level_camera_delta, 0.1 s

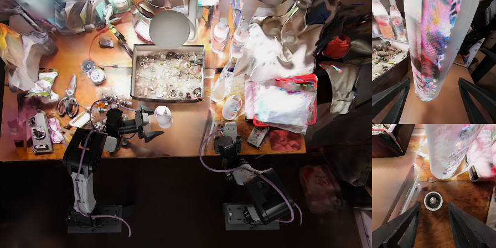R 160 1235 239, -1 69 73, 100 -1 2, 51. L -117 1197 283, 97 16 19, 21 -12 -97, 88. Camera 1254, 0 97 22, 100 0 0

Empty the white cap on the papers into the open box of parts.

R497504514504499501501 L468470497509502498501
